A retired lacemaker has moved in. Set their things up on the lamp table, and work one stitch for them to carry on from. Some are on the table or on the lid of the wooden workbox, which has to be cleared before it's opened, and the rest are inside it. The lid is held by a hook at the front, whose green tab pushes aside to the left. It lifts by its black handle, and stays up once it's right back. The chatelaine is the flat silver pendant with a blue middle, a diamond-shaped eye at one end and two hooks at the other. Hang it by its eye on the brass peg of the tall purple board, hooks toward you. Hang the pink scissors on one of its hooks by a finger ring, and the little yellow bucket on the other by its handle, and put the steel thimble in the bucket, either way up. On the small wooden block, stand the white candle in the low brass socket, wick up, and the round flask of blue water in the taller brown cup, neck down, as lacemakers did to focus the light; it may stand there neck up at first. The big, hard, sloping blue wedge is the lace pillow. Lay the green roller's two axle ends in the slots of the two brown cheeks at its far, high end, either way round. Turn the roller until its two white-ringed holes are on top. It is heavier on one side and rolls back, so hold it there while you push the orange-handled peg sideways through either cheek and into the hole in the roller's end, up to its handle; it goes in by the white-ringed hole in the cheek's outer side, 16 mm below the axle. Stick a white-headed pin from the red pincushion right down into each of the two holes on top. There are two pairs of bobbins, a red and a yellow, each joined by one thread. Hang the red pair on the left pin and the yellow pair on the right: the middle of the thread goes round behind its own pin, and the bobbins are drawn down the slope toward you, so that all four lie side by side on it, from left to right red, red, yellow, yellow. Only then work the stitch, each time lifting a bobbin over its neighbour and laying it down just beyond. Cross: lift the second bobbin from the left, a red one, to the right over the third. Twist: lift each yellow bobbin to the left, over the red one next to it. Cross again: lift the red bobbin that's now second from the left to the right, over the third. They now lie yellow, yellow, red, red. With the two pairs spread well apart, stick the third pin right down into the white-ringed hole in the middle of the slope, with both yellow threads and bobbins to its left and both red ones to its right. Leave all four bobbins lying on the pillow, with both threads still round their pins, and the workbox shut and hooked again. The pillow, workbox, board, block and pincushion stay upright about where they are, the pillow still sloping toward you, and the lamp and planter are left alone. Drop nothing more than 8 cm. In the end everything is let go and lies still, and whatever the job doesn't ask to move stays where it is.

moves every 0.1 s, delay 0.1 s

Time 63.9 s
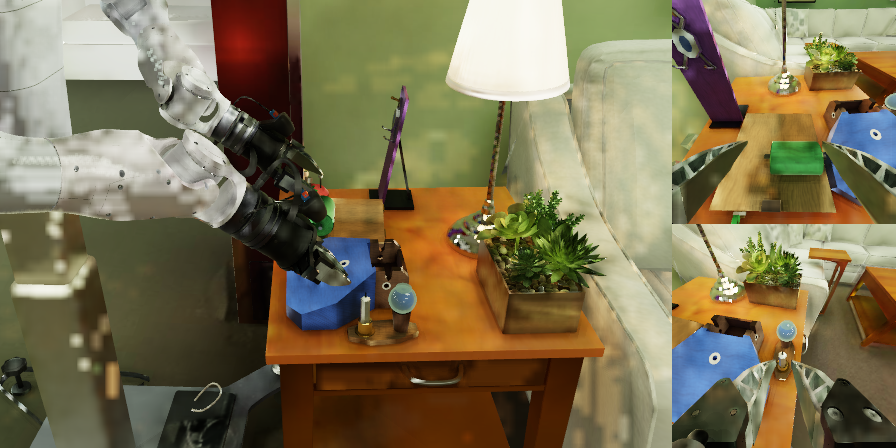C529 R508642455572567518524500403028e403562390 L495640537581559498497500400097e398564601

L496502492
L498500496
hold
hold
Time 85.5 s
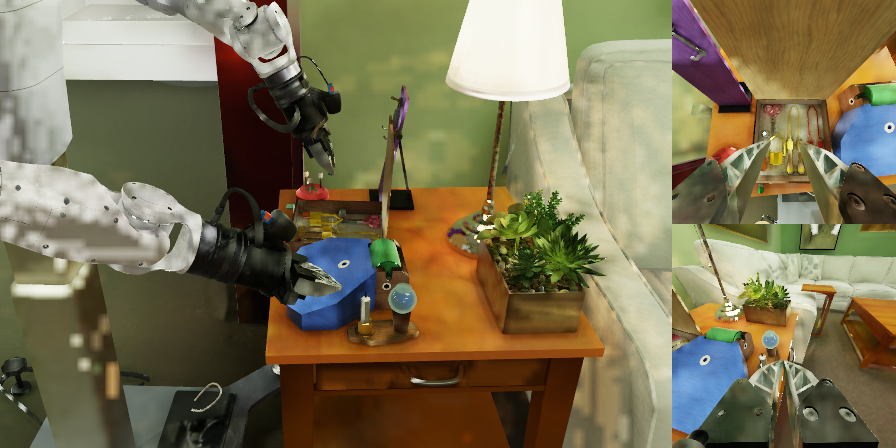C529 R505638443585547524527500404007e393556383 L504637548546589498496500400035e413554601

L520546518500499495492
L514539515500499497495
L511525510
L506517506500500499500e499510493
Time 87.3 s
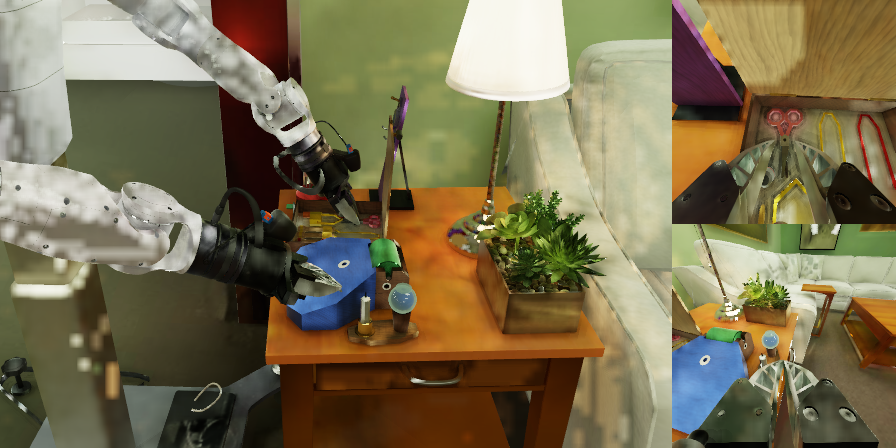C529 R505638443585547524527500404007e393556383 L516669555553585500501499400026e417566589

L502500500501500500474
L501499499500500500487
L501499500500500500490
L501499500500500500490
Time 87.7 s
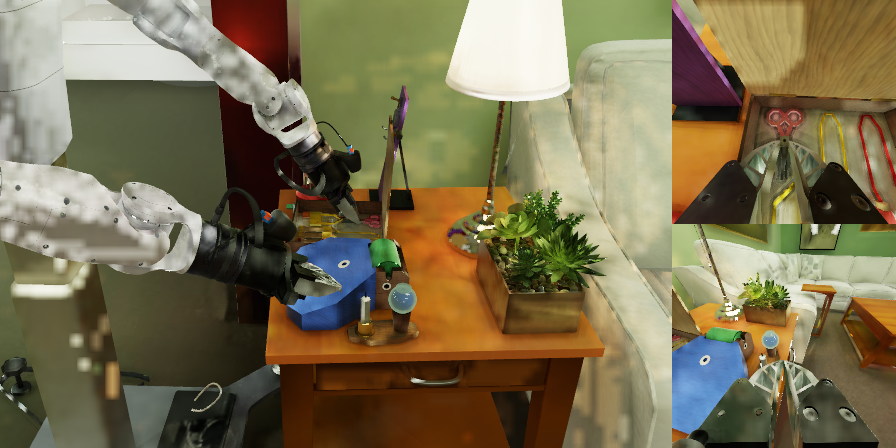C529 R505638443585547524527500404007e393556383 L517669555553585500501500400010e417567588

L501500500500500500490
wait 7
L498491501500500499490
L497483501500500498490
L496464508500500490490
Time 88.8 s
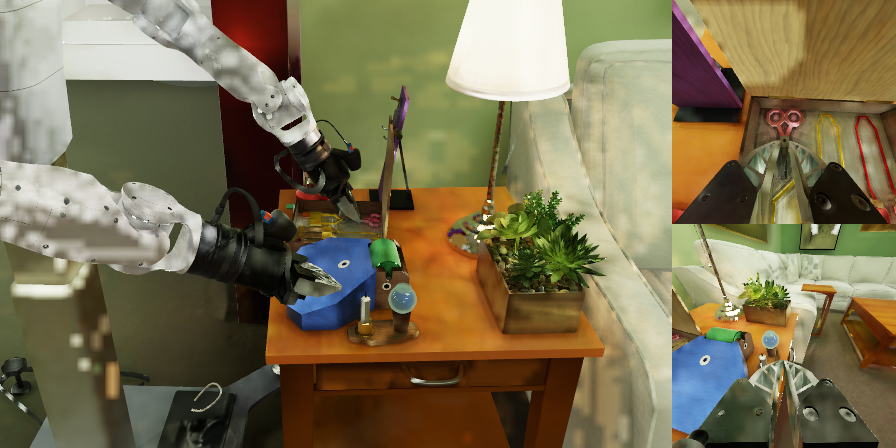C529 R505638443585547524527500404007e393556383 L516667554553585500501500400010e416565590

L495450514500500483490
L495446524500501474490
L496449528499501467490
L492460530500501468490e462491519
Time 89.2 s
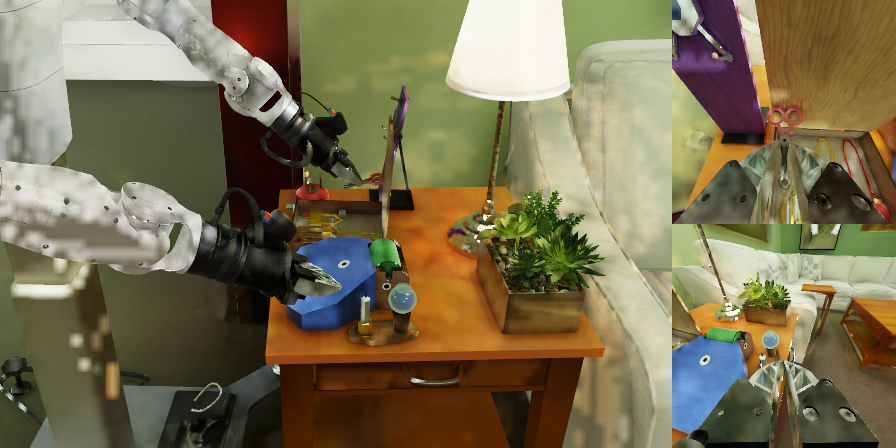C529 R505638443585547524527500404007e393556383 L518645561578563500501499400010e405560601

L491469527500501472490e471500509
L499480521500500479490
L506488520501499484490
L511495509500499490490
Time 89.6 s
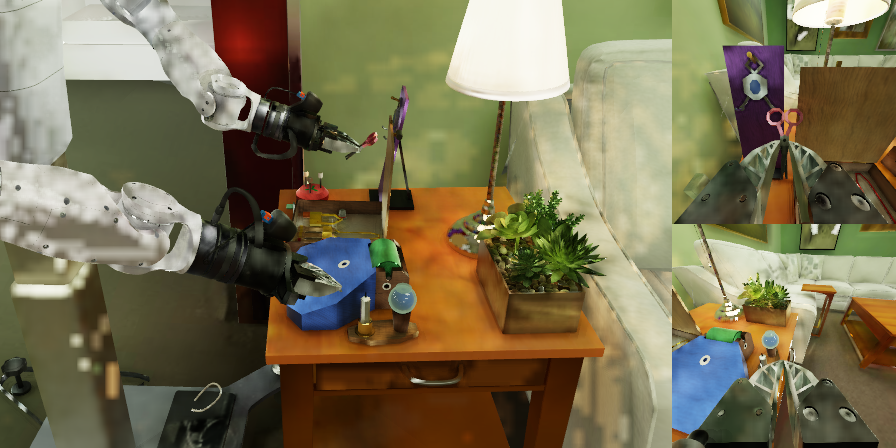C529 R505638443585547524527500404007e393556383 L518632571595530499499500400010e395559605

L511501504500500495490
L507500501
L504498503
L501498501
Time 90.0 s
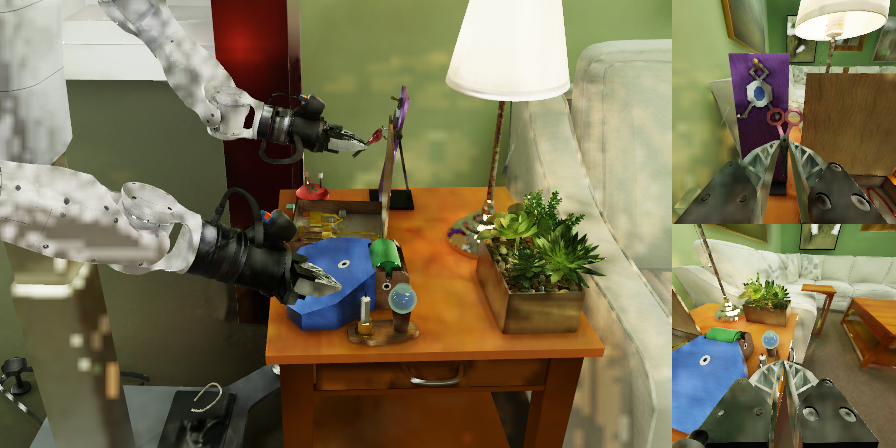C529 R505638443585547524527500404007e393556383 L520633572597523499499500400010e396562603

L501497500
L501498500
L501498500
hold
hold
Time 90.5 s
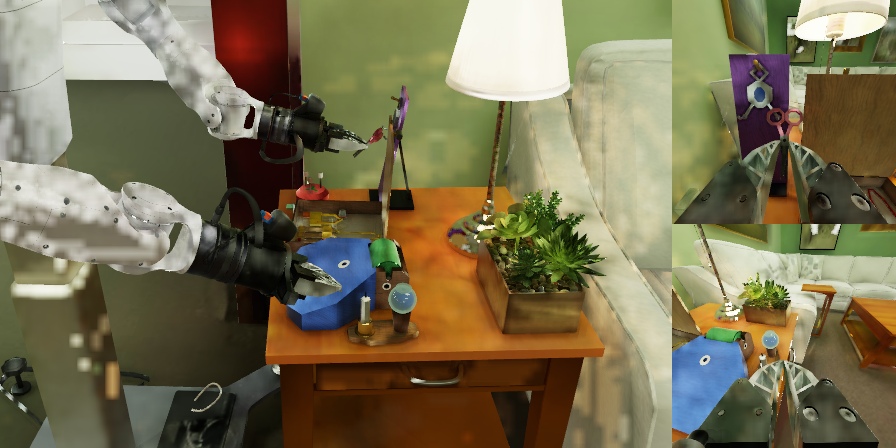C529 R505638443585547524527500404007e393556383 L521632572597523499499500400010e396562603

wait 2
L503502500500500501490
L505503500499500502490
L508505500
L509505500
L509507500
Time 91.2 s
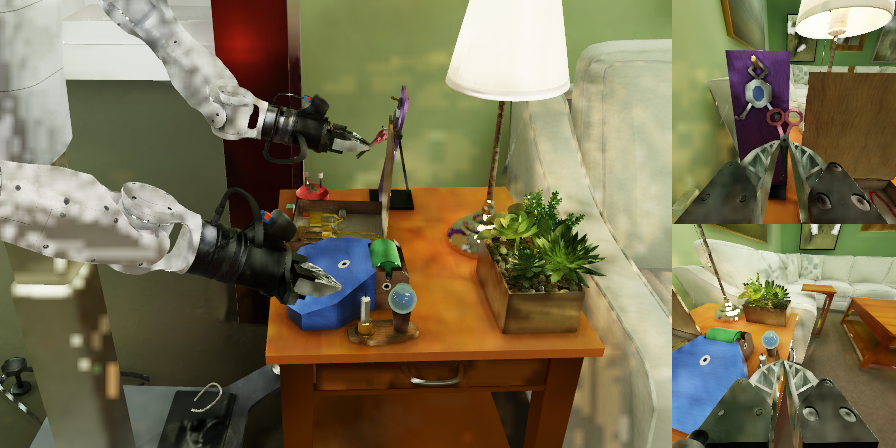C529 R505638443585547524527500404007e393556383 L523633572597524499499499400010e398563602

L508508501
L507509501
L505509501
L503505500
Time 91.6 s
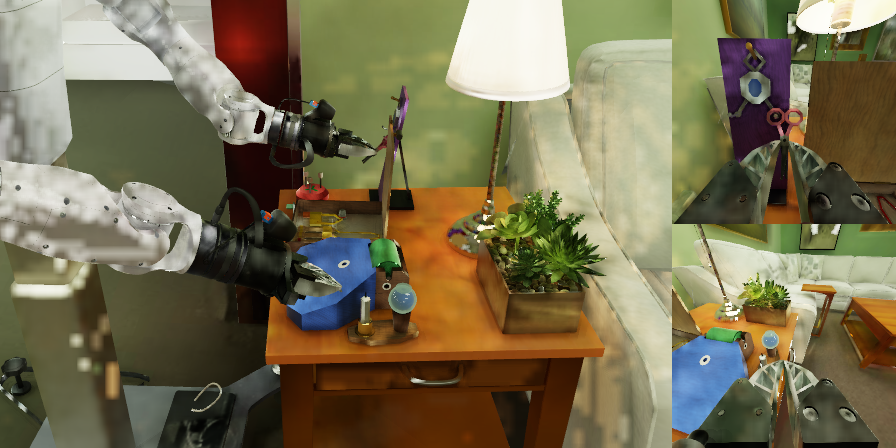C529 R505638443585547524527500404007e393556383 L526636572597524499499499400010e399565599

L501502500
hold
hold
hold
L499501500500500500526
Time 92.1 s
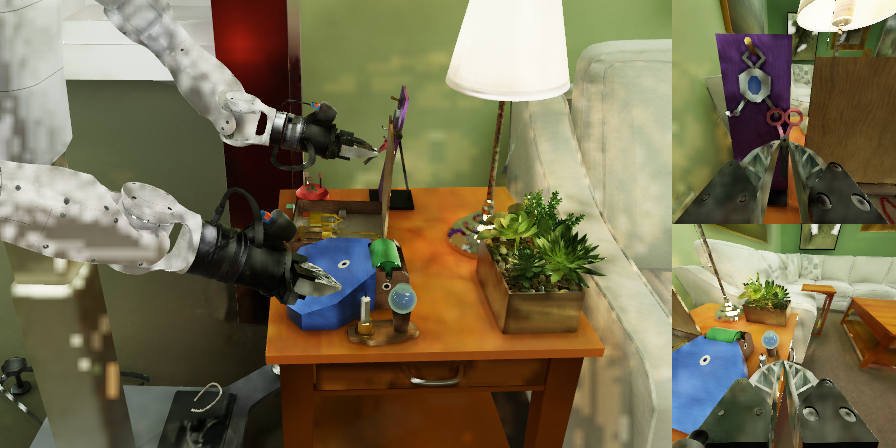C529 R505638443585547524527500404007e393556383 L527637572597524499499499400010e400566599

L499501500500500500526
L500501500500500500520
hold
hold
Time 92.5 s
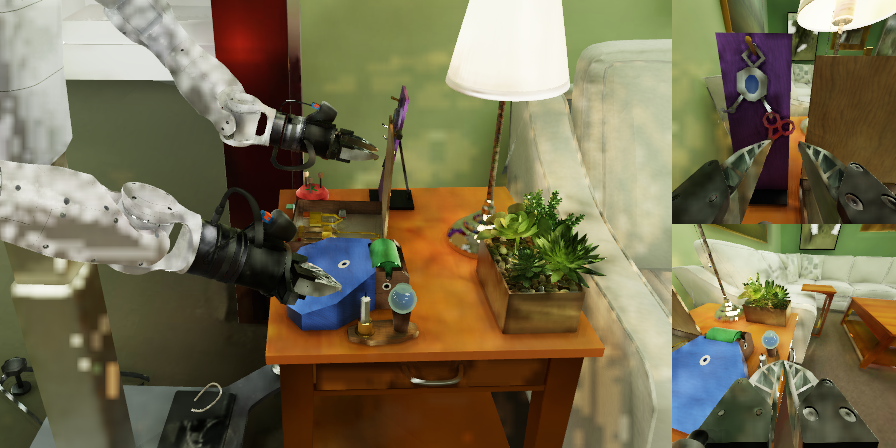C529 R505638443585547524527500404007e393556383 L527637572597524499499499400035e400566599

hold
hold
L492497500
L485495500
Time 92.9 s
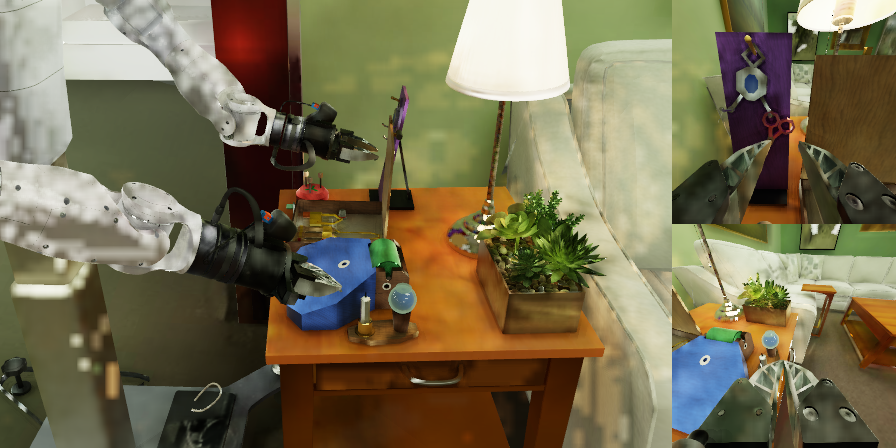C529 R505638443585547524527500404007e393556383 L526637572597524499499499400035e399566599

L476491496
L472487491
L478489489
L486494491
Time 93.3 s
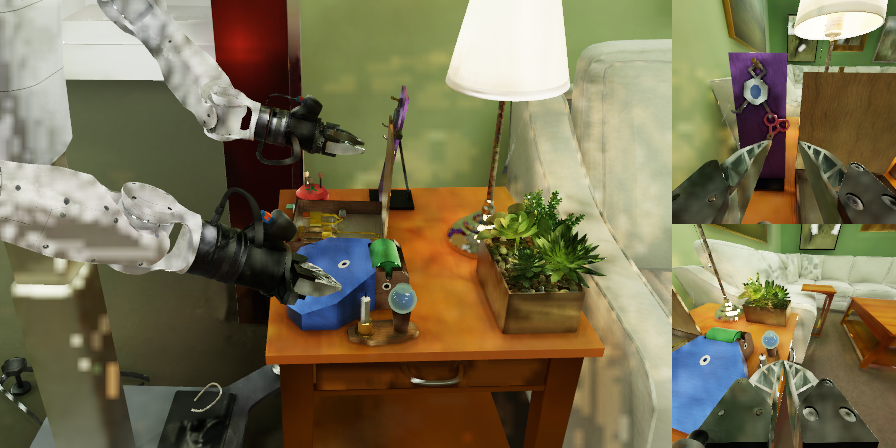C529 R505638443585547524527500404007e393556383 L518632570597524499500499400035e396562603

L493497496
L497500499
hold
hold
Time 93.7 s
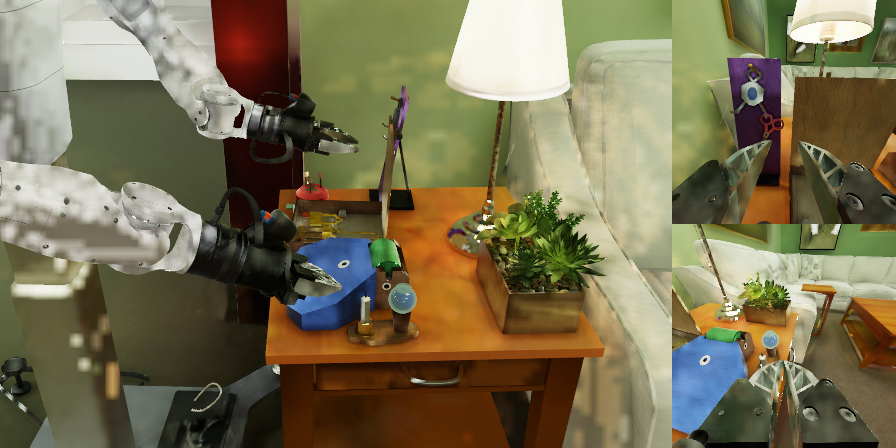C529 R505638443585547524527500404007e393556383 L516631568597524499499498400035e394560605

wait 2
L494506497500500506500
L489511494501501512500
L478518484501502522500
L470525478501502531500
L467525472501502534500
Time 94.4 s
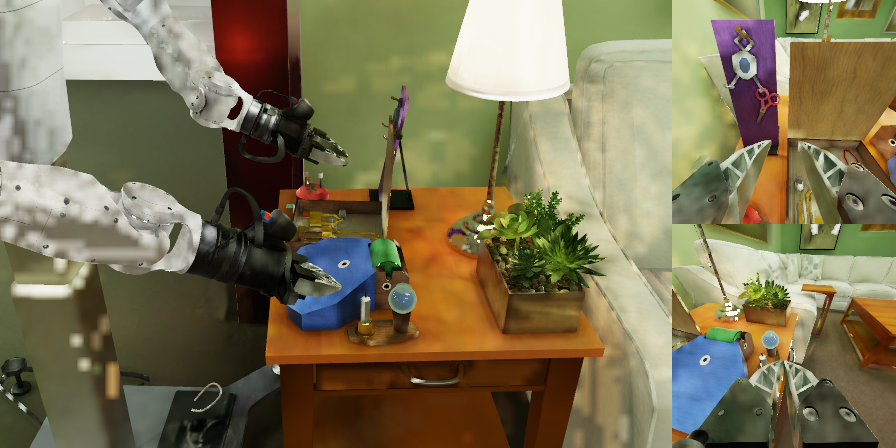C529 R505638443585547524527500404007e393556383 L507640565587549499499500400035e395556607

L470522472501502533500
L477518475500502528500
L483514478500502522500
L491508487500501514500e510514489
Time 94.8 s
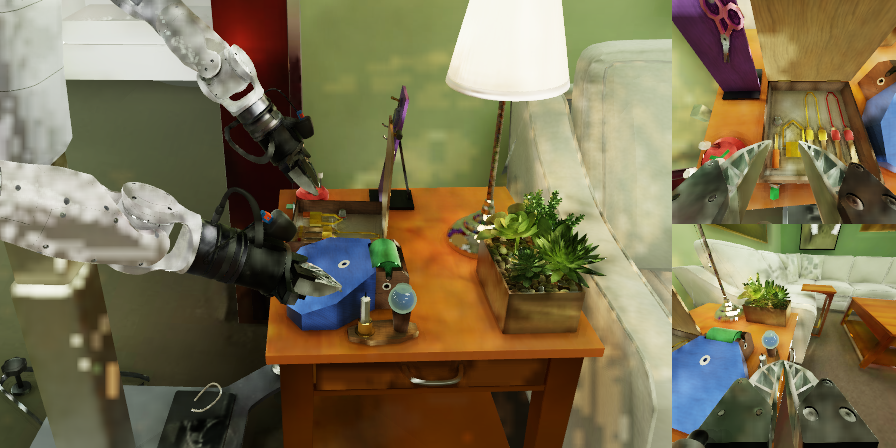C529 R505638443585547524527500404007e393556383 L493652555555583498496500400035e399556606

L496504491500500509500e505511491
L498502497500499504500
L501500498
L503498500
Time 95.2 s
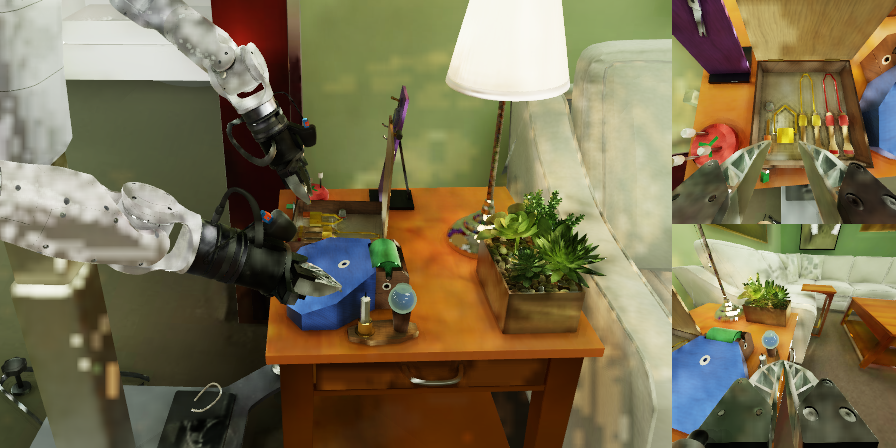C529 R505638443585547524527500404007e393556383 L490654552545589498495500400035e402559603

L502498500
L502498499
L502498499
L502499500
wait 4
L501506500
L502513499
L502522499
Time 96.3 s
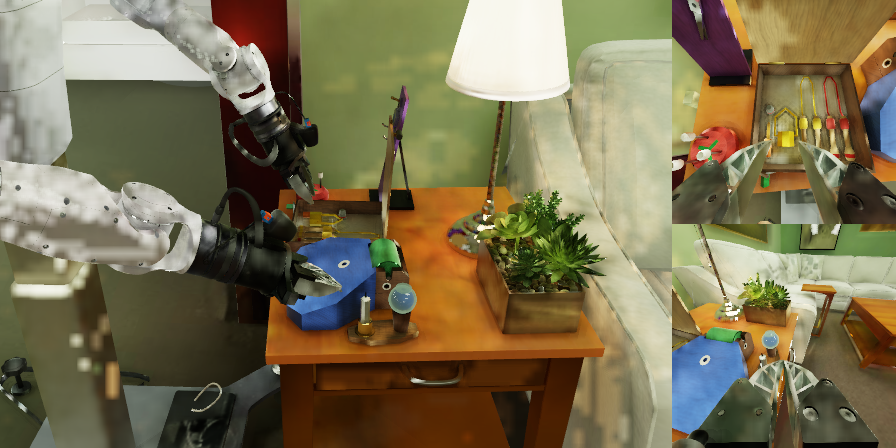C529 R505638443585547524527500404007e393556383 L492655553546589498496500400035e402560602

L502528499
L502526500
L501521500
L500512500
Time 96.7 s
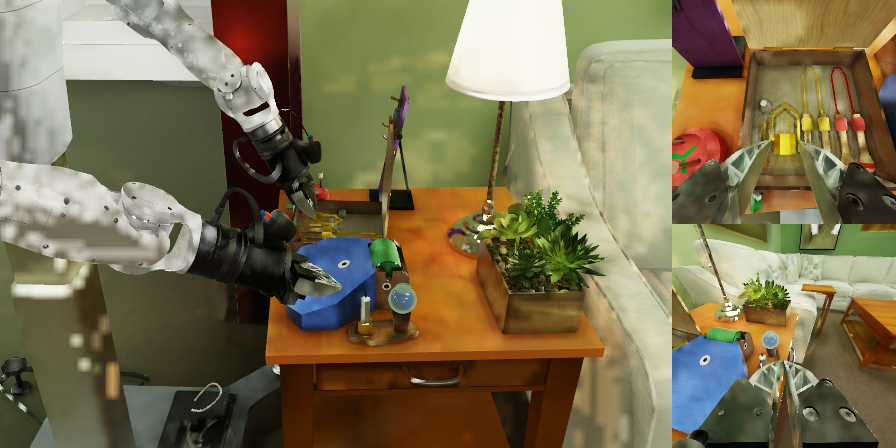C529 R505638443585547524527500404007e393556383 L493664552546589498496500400035e404564599

L499507500
L499503500500500500481
L499502499500500501481
L498501499500501501489
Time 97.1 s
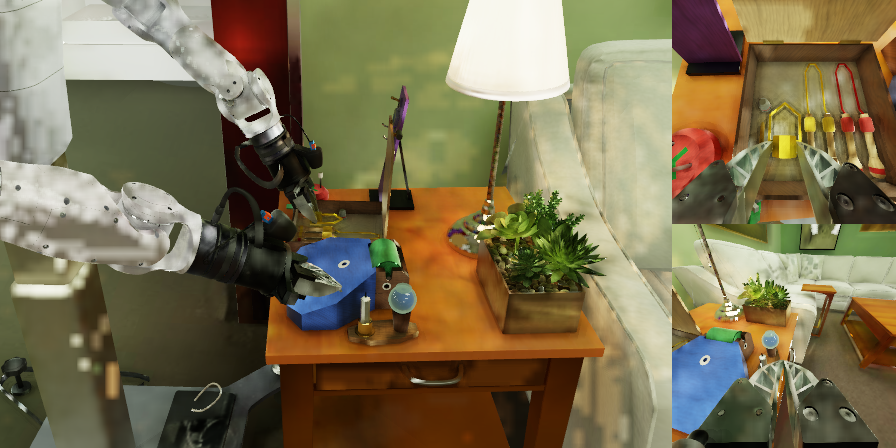C529 R505638443585547524527500404007e393556383 L494666552546589498496500400028e404565598

L498501499500501501490
L498502500500500500490
L498501501
L498501501
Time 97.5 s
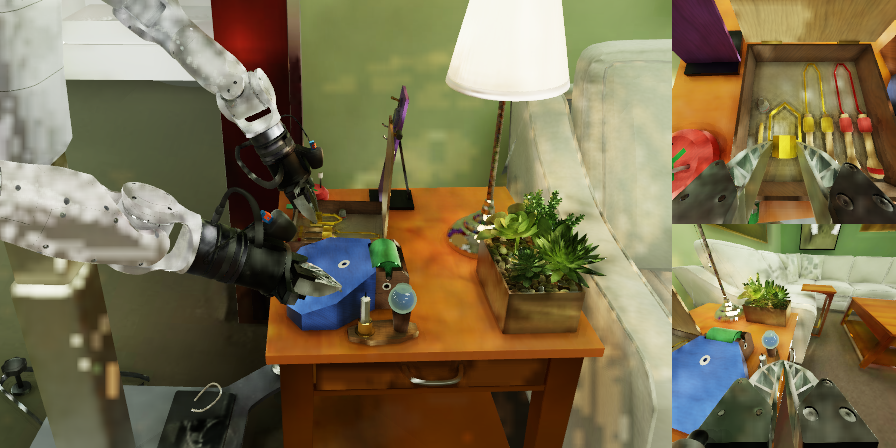C529 R505638443585547524527500404007e393556383 L494666552546589498496500400028e404565598

L498501501
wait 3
L499493501
L499486503500500499490
L507469513500500491490
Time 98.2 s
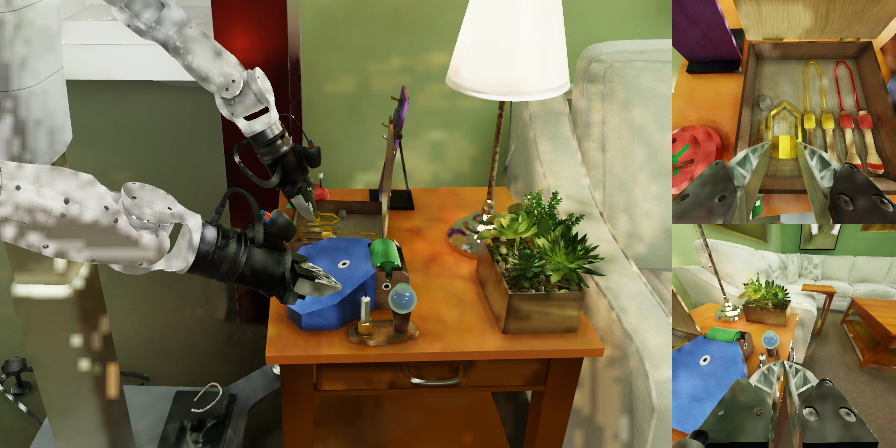C529 R505638443585547524527500404007e393556383 L493665553545589498496500400028e403563599

L512457523499499484490
L518458536499499477490
L523463542499499473490
L522471548499499472490
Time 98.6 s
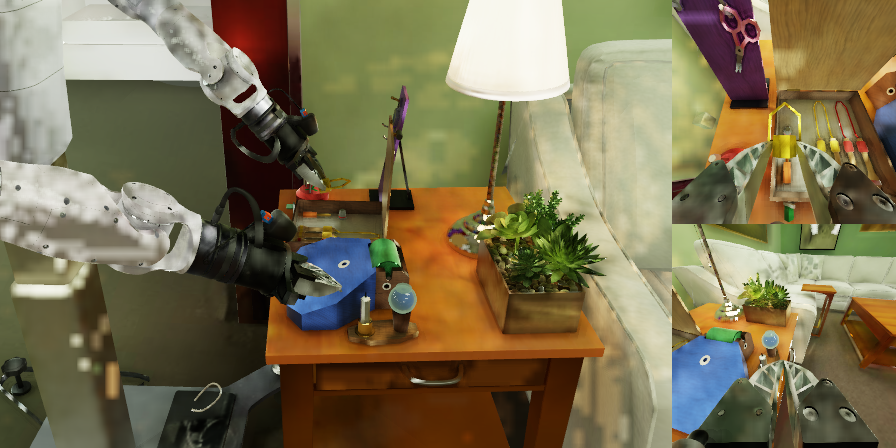C529 R505638443585547524527500404007e393556383 L500649563568574498497500400028e396555607

L524474549499499471490
L524478550500498473490
L525479548500498474490e491519492
L525483537500498478490e495526487
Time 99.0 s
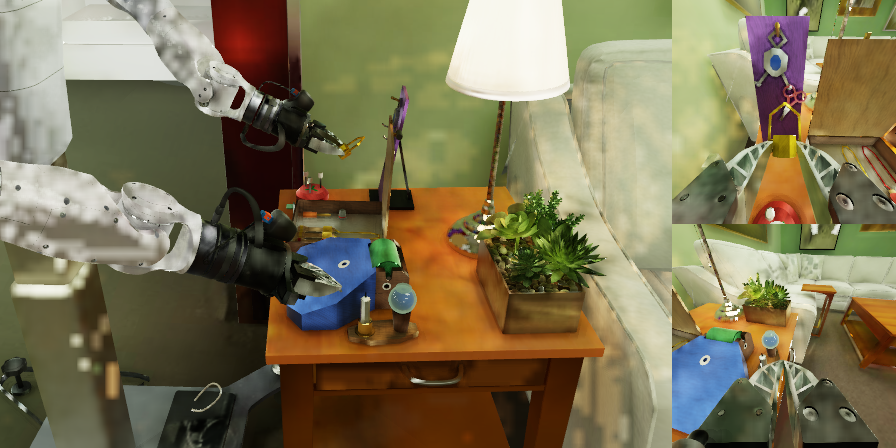C529 R505638443585547524527500404007e393556383 L510637582592540497497499400028e391552609

L523490532500498483490
L519494517499499489490
L516497509500499494490
L510496502
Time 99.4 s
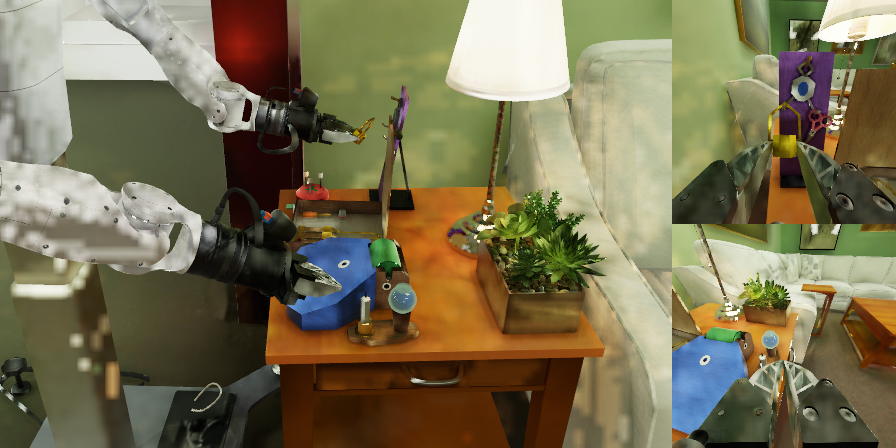C529 R505638443585547524527500404007e393556383 L518634592598521499499500400028e391561605

L506495501
L504495500
L503496499
L503496499
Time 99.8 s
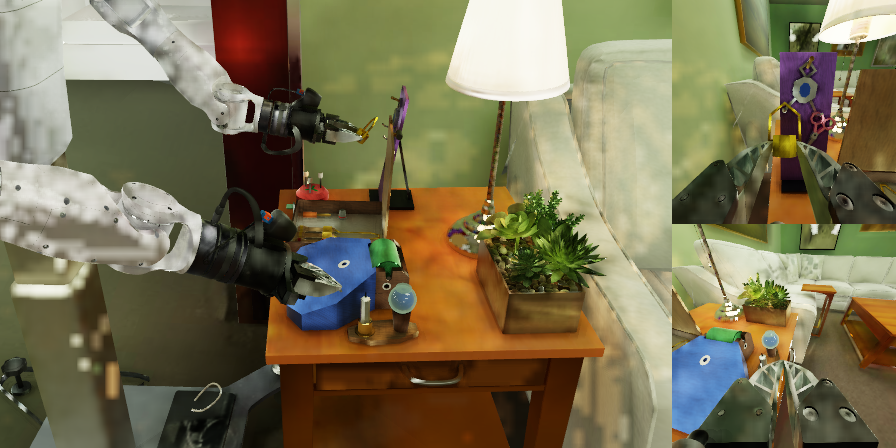C529 R505638443585547524527500404007e393556383 L519634592598519499499500400028e391562604

L502497499
L502498500
hold
hold
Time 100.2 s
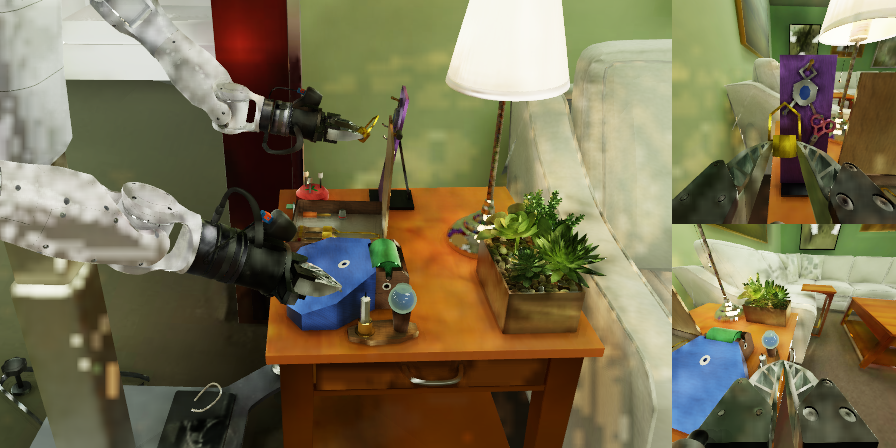C529 R505638443585547524527500404007e393556383 L520633592598519499499500400028e392562604

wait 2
L504501499499501502490
L508502498498502503490
L511503501
L512505502
L511508501
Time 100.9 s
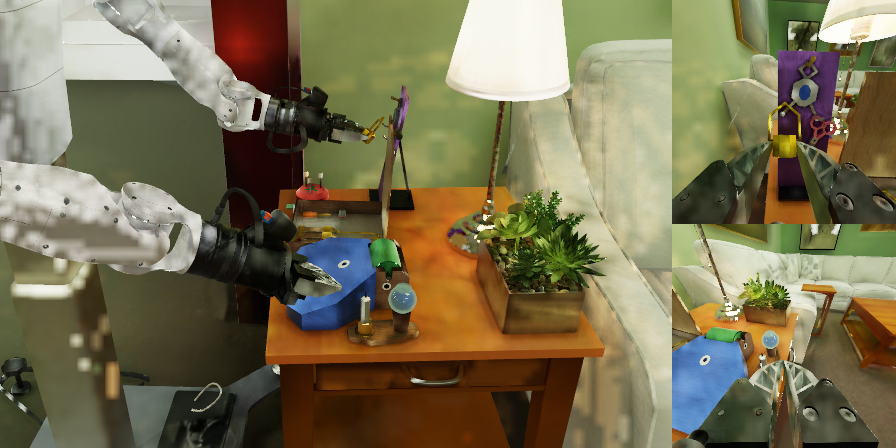C529 R505638443585547524527500404007e393556383 L523634591598521496497498400028e393563603

L510509502
L506511502
L502512502
L500508501
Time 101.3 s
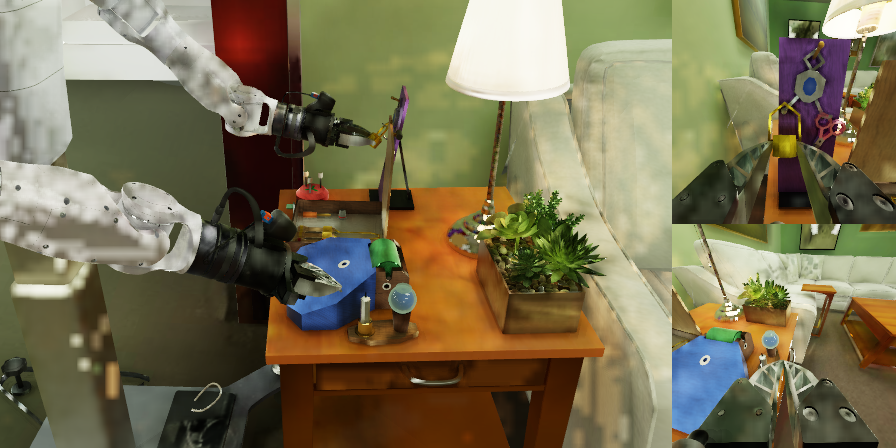C529 R505638443585547524527500404007e393556383 L526637592598521497497498400028e396566600

L499503500
hold
hold
hold
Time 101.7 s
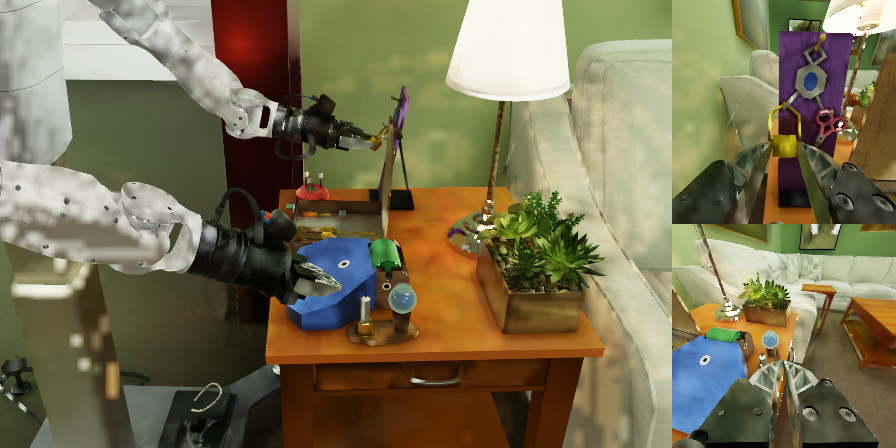C529 R505638443585547524527500404007e393556383 L526638592598521497497498400028e397567599

hold
L499501501500500501525
L499501501500500501525
L499501501500500500517
hold
